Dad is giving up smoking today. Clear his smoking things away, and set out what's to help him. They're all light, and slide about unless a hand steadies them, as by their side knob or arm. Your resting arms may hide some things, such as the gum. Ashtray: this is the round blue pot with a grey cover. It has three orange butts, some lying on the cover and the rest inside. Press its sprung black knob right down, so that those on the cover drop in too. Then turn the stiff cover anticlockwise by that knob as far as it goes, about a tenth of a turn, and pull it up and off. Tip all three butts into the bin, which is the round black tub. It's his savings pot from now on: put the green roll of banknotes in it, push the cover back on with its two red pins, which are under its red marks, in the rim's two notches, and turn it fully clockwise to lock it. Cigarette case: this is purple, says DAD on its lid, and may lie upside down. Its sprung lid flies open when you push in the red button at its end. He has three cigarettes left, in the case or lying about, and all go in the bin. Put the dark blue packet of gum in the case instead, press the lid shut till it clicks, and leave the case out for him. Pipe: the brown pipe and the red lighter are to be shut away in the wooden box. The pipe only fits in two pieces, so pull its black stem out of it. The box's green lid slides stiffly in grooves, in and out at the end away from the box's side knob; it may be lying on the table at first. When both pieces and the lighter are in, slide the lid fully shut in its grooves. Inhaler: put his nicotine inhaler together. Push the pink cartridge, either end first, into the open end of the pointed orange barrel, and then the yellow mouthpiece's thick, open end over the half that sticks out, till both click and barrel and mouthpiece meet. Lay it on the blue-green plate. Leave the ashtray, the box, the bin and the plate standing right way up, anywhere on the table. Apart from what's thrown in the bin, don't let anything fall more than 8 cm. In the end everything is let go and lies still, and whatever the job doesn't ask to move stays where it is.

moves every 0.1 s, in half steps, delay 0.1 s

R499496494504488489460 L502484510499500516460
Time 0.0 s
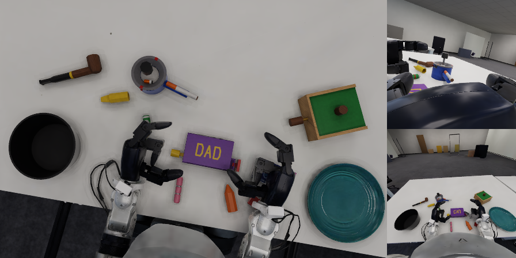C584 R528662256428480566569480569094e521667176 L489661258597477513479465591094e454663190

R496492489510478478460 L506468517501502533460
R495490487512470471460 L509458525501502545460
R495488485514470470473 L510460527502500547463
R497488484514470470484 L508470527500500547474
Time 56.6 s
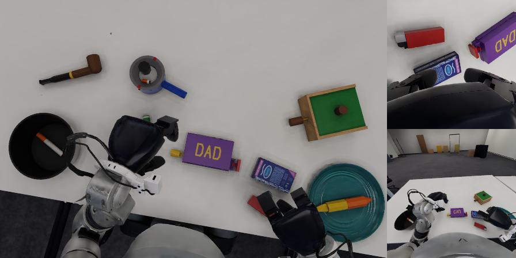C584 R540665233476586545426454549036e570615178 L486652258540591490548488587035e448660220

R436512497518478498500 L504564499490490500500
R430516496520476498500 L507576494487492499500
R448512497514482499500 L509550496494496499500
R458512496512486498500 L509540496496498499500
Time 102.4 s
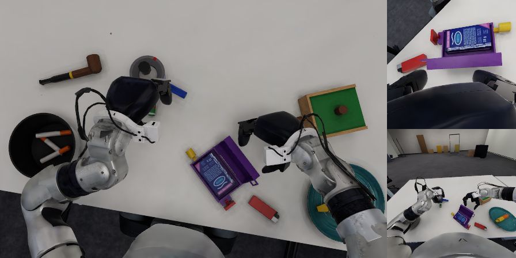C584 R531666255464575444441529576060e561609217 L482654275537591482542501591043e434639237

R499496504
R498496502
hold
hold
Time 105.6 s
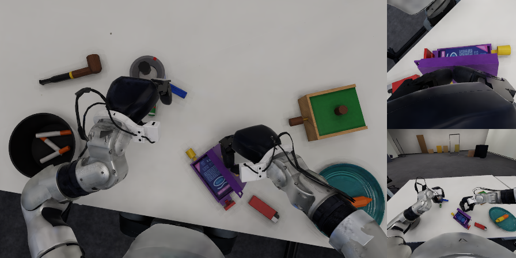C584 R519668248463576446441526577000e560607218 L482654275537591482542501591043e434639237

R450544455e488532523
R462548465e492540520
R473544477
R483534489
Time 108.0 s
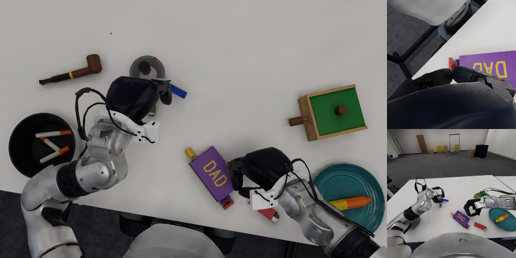C584 R524662238462575446442527577000e566604206 L482654275537591482542501591043e434639237

R501502496
R501502496e505508495
Re505508495
hold
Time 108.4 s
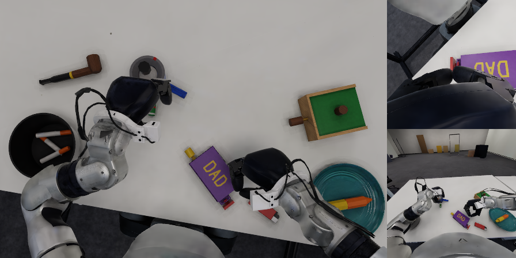C584 R525663237463575445442527577000e566604206 L482654275537591482542501591043e434639237

hold
hold
hold
L494472518502486508500
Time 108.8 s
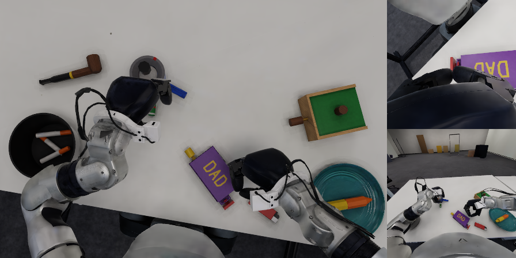C584 R525663237463575446442527577000e567605205 L482654275537591482542501591043e435638238

L485444538501472516500
L478448552501460524500
L474476550497454525500
L472500551497454525500
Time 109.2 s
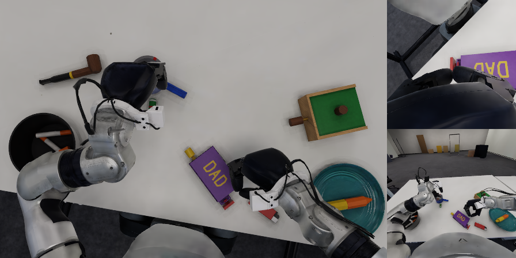C584 R524663237463575446442527577000e567605205 L481645281530595489528502596043e438629244

L472506553499456525500
L472508553499456527500
L470506553501456526500
L470518553501456526500e556500513
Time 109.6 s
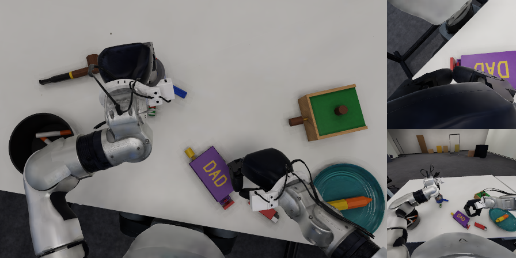C584 R524663237463575445442527577000e567605205 L478645290518598494504505600043e446622248

L470528551503458526500
L475518538504470520500
L477520527503478514500
L482520522504486511500
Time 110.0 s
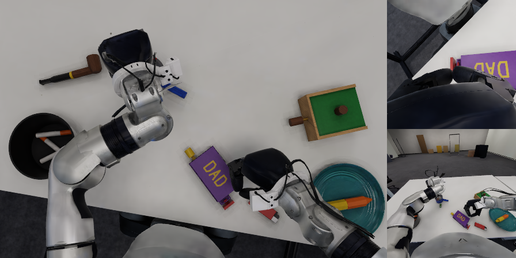C584 R524663237463575446442527577000e567605205 L475649297508600497483505598043e455624250

L490524519504488509500
L487522515504488507500
L490516512502492508500
L492514510501494506500
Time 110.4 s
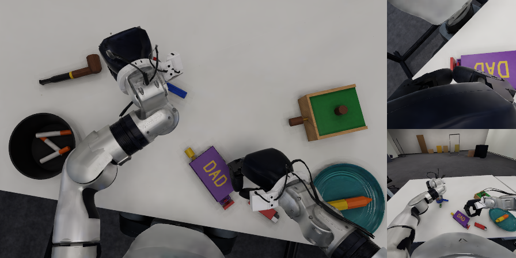C584 R524663237463575446442527577000e567605205 L473653300503600499476502597043e459626249

L494514509501494506500
L494516509501494506500
L493516508499494506500
L493512506499494504500
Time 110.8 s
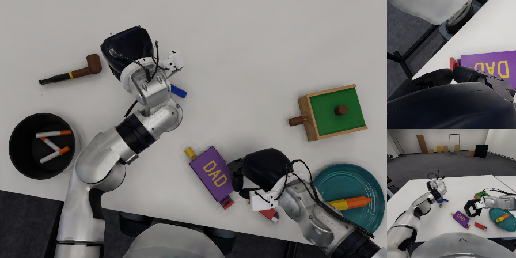C584 R524663237463575446442527577000e567605205 L473656301501600499473501596043e461628249

L495504503e509512496
L496500503e504510497
L495494505505500505500
L496494503503500505500
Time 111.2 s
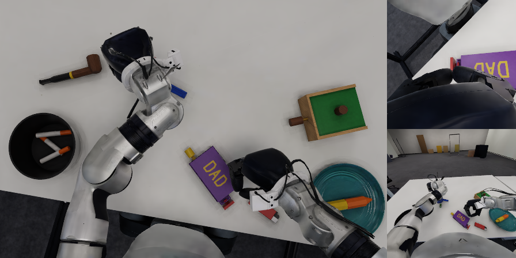C584 R524663237463575446442527577000e567605205 L472657301502600498471502596043e463629248

L498496502
L498496502
L500496502
L502496502
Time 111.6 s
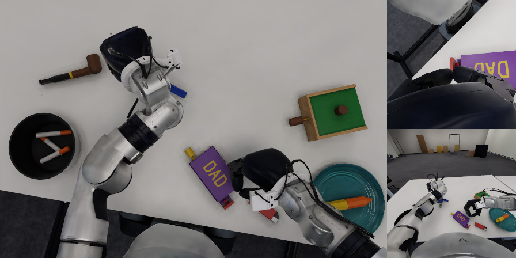C584 R524663237463575446442527577000e567605205 L472657301500600498470502595043e463629248

hold
hold
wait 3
L500510500
L500520500
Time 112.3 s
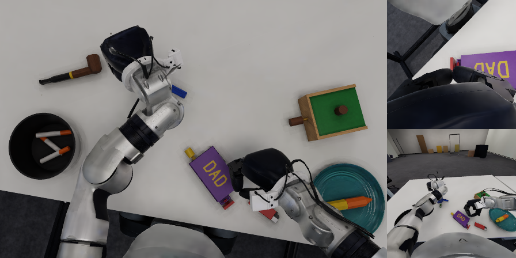C584 R524663237463575446442527577000e567605205 L472657302499600499471501596043e464629248

L500526500
L497526496500500498500
L497520496
L497518496
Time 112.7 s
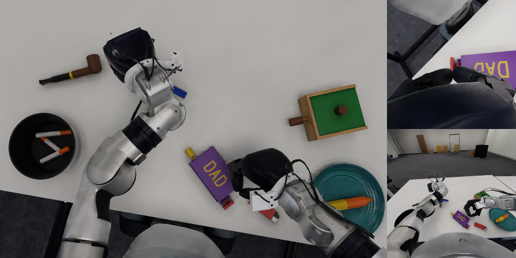C584 R524663237463575446442527577000e567605205 L472660302498600500472499596043e464631247

L498518498
L500524498
L502524498
L499518496
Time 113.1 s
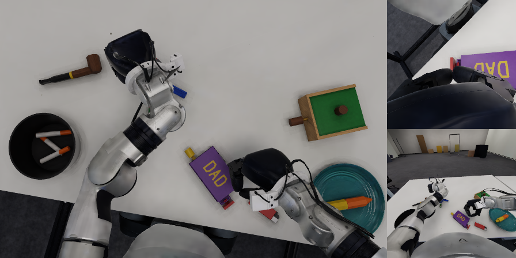C584 R524663237463575446442527577000e567605205 L472662302498600501472498596043e465632247

L497512496
L497508496
L497508496
L497508496
L497508496
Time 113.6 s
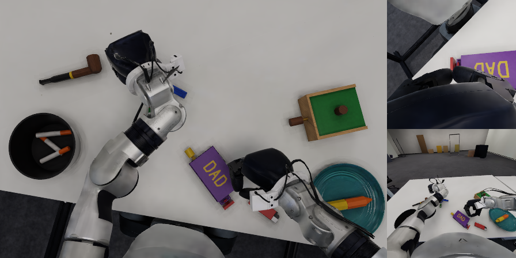C584 R524663237463575446442527577000e567605205 L472663302498600501472499596043e465633247

L500506498
L500504498
hold
L500502498500500498460
